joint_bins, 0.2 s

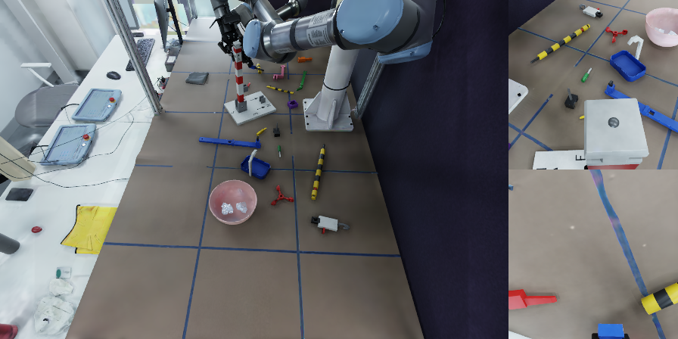R joints 54 -68 90 -102 151 56, 452 -358 93, -46 21 -86, -43 -90 1, 22. L joints -39 -188 -40 -39 -111 -163, 499 -36 329, -31 54 -79, 87 50 0, 29. Camera 360 1117 1016, 3 -58 -82, -100 -4 -2

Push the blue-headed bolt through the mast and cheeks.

128 128 128 128 128 128 0 128 128 128 128 128 128 0
